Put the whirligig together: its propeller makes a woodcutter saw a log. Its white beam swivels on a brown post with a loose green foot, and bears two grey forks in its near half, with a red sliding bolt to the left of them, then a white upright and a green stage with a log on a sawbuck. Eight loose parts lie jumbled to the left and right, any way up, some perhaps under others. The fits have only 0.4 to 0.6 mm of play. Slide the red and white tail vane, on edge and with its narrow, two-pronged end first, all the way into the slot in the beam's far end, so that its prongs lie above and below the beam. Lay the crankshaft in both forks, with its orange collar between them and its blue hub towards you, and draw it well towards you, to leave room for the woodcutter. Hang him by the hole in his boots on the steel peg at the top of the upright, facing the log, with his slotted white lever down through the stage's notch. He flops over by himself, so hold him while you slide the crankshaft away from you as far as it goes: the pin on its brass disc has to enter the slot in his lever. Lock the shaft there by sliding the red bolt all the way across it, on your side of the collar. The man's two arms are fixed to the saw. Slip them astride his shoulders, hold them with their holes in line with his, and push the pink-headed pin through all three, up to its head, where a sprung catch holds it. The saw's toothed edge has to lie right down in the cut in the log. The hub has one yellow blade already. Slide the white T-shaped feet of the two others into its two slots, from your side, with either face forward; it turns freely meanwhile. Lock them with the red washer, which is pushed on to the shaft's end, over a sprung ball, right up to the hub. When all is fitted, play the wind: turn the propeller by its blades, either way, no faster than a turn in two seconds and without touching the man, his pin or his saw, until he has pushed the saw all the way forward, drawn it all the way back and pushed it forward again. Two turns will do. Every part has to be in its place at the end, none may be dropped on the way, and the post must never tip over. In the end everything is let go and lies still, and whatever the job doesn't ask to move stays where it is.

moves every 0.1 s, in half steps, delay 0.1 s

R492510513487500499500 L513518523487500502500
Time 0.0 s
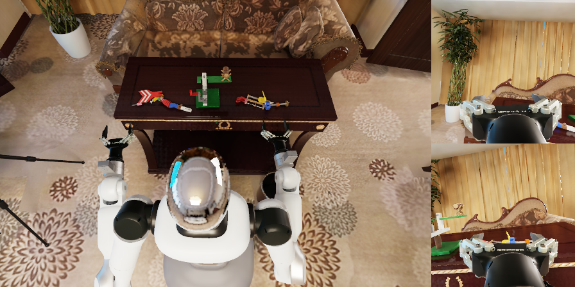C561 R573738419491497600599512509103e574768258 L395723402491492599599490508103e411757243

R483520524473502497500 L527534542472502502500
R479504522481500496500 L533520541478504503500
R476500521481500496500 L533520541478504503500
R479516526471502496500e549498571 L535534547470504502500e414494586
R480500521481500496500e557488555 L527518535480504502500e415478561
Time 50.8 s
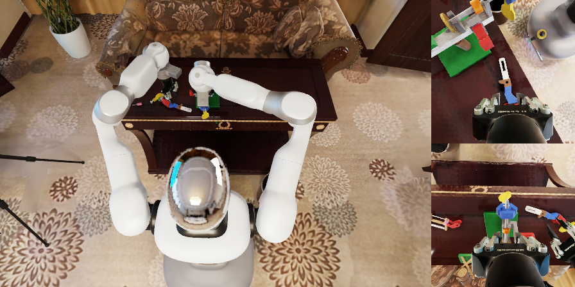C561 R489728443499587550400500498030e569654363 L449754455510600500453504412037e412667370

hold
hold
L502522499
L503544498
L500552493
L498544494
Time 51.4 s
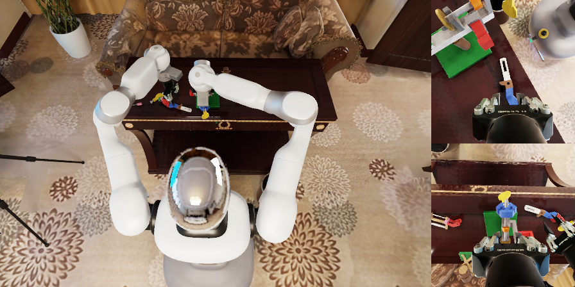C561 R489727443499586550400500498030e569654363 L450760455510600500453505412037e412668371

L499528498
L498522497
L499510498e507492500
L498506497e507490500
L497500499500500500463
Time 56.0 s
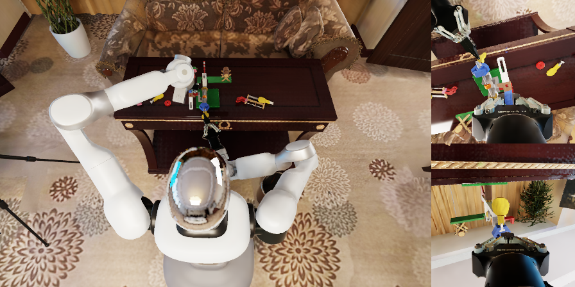C561 R488739427466464587407502464000e592719355 L474717442503584554403490520017e399642351

R499498498 L532482512534510511490
R499498498e513530474 L530482516537508511490
Re517542464 L528486520537506511490
R506504501 L528490520534504511490
L527490525536502509490
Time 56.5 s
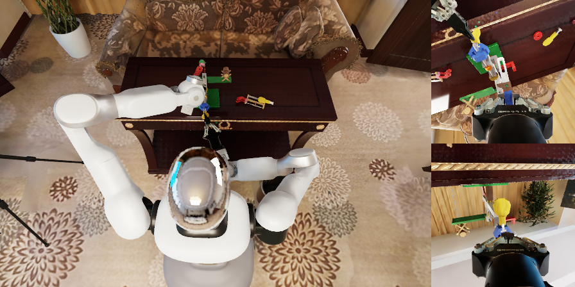C561 R489740427466464587406502465000e595726350 L481711449500561579405474519017e402642353

Re511534470 L528490530537500508490e535518534
Re516540463 L527496535535500508490e540524538
R508504502 L526496538531500506490
L515496529521500505490
L510498525514498503490
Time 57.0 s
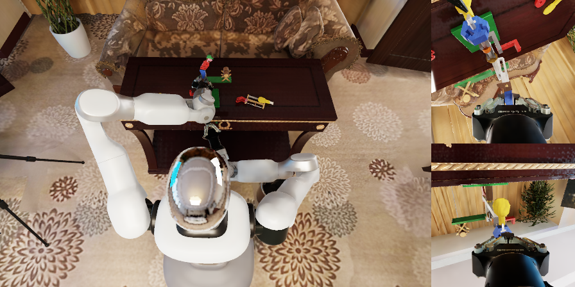C561 R489739427467464587406501465000e597730346 L488708458496533594408463510017e412645360

Re507526475 L509494528514498500490
Re506528474 L510498525513498501490
R503502501 L505500521508498502490
L506498515507500500490
L504496517507498500490
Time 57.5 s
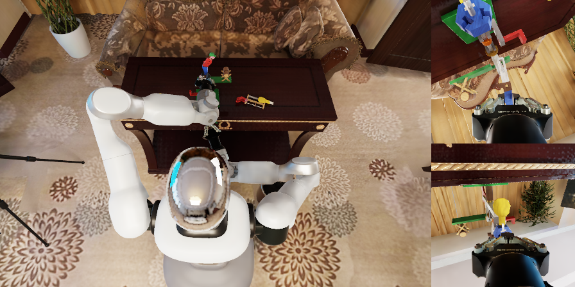C561 R489739426466464587407501465000e597733343 L490707463495524597408462505017e417647364

L505500514507498500490
Re503516483 L507498514507500500490
Re503518483 L504500512506500501490
R503502501 L502498506
hold
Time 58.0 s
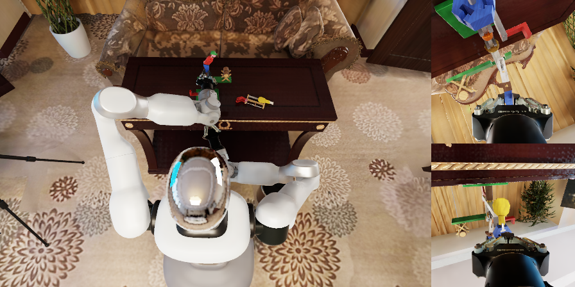C561 R489739426466464587407501464000e598735342 L491707466495519598408461503017e420649365

hold
hold
hold
hold
hold
hold
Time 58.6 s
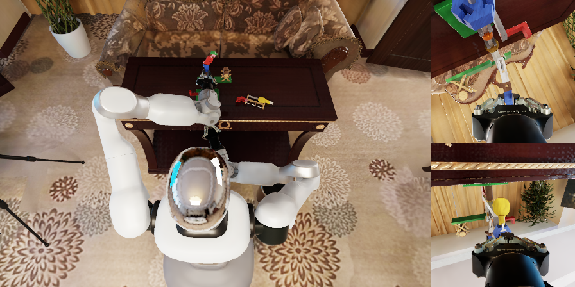C561 R489739426466464587407502464000e598735341 L491707466495519598408461502017e421649366

L499514503
L497526507
L496536508501498502490
L497532507
L499520503e497522509
L496514501e490520507
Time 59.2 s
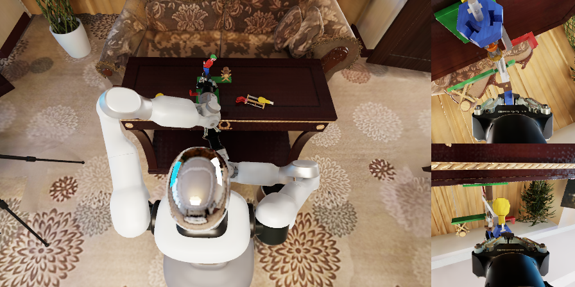C561 R489739426466464587407502464000e598735341 L491713467494518598408460502017e422652368

L496516501
L496518501
L496510501
L496510501
L496512501
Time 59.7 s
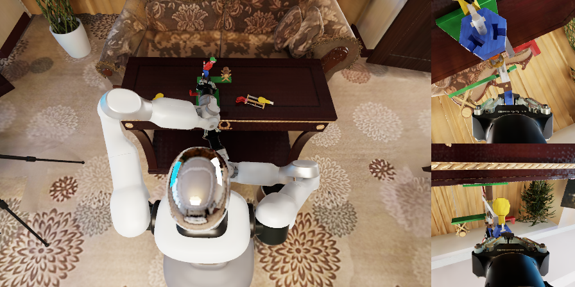C561 R489739426466464587407502464000e598735341 L490716467494518598408461501017e421656369

L496518501
L496514501e492518506
L497508499e491514504
L497504499
hold
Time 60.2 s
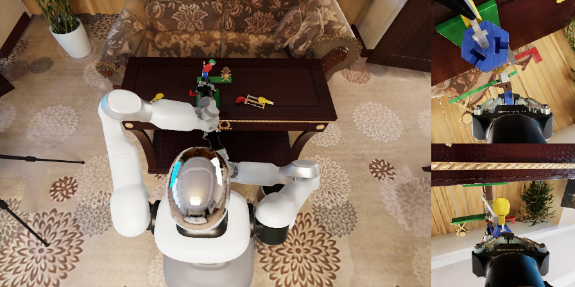C561 R489739426466464587407502464000e598735341 L489719468494518598408460501017e420658370

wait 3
L499498503501502497490
L499498506
L501500504
hold
L501500502
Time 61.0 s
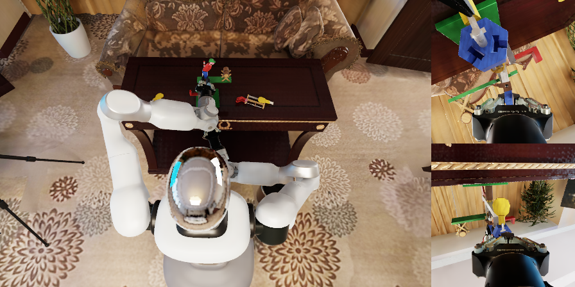C561 R489739426466464587407502464000e598735341 L489719468495517598408461502017e420658370

L502500503
L502500503
L501500504
hold
L501500504e492510503
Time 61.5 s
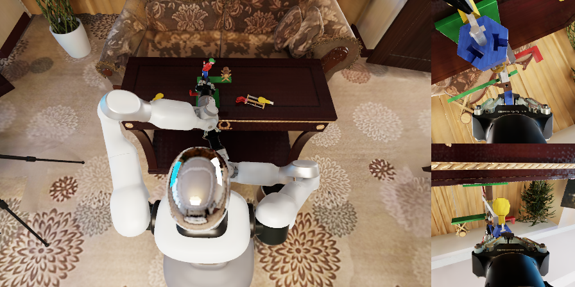C561 R489739426466464587407502464000e598735341 L489719469495517598408462502017e420659370

L501500504e492512503
L499498506
L501498504
L501500504
hold
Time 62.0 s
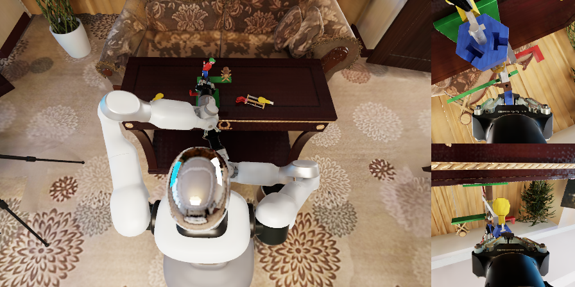C561 R489739426466464587407502464000e598735341 L489719470495518598408461502017e419660370

hold
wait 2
L501500504
L500500510
L501498512
L501500512
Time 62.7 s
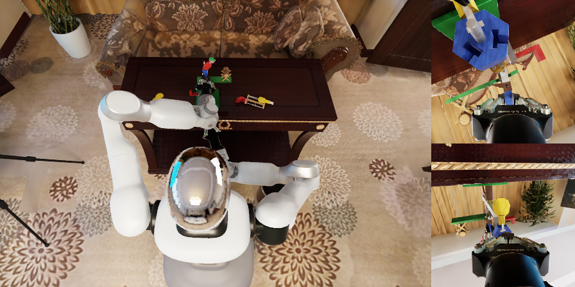C561 R489739426466464587407502464000e598735341 L489719471495518598408462502017e419660370

L500500507
hold
hold
hold
R502498511
R504494519
